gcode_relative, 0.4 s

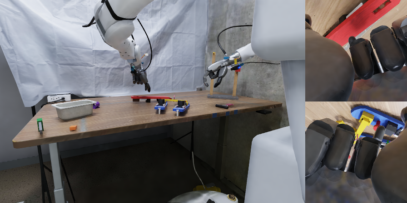R 385 -152 135, -5 14 -99, -86 -50 -3, 30, tips -70 -145 220, -69 -185 220, -31 -144 124, -10 -148 122, 4 -150 111. L 630 148 96, -2 -15 -99, 99 -11 0, 66, tips -60 124 229, -59 202 230, -23 143 133, -3 147 129, 11 154 117. Camera -321 512 228, 90 -39 -20, -40 -92 0

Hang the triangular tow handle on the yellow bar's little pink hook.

T1 G91 G1 X-16.1 Y-45.4 Z-5.7 A0.9 B1.1 C-4.5 S29.1
T2 G91 G1 X-1.4 Y-0.6 Z-2.2 A0.1 B0.3 C-0.1 S68.0
